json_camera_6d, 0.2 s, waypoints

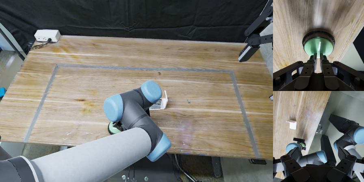R 228 -28 320, -14 56 81, 29 81 -51, 85. L -91 145 776, -50 50 71, 9 84 -53, 9. Camera 794, 0 -54 -84
{"right": {"position": [0.228, -0.028, 0.320], "rotation": [0.946, -0.170, 0.276, 0.294, 0.809, -0.510], "gripper": 0.085}, "left": {"position": [-0.091, 0.145, 0.776], "rotation": [0.862, 0.199, 0.465, 0.093, 0.841, -0.533], "gripper": 0.009}}

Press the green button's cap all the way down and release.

{"right": {"position": [0.227, -0.028, 0.320], "rotation": [0.946, -0.169, 0.276, 0.293, 0.809, -0.509], "gripper": 0.085}, "left": {"position": [-0.091, 0.146, 0.778], "rotation": [0.861, 0.202, 0.466, 0.092, 0.840, -0.534], "gripper": 0.009}}
